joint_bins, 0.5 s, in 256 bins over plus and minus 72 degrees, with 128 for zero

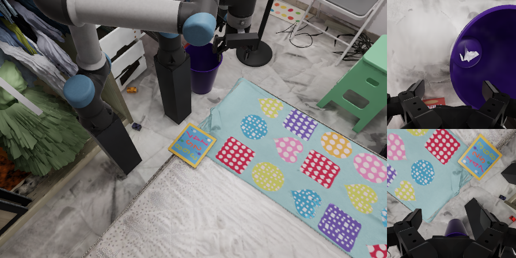R joints -147 -79 81 -92 -90 78, 406 175 913, 0 0 -100, -71 -71 0, 85. L joints -100 -45 123 -158 -92 80, -46 707 408, 1 -17 -99, 0 -99 17, 85. Camera 722 -390 1578, -31 35 -89, 75 66 -1

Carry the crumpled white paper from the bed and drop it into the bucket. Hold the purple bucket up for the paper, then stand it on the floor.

done
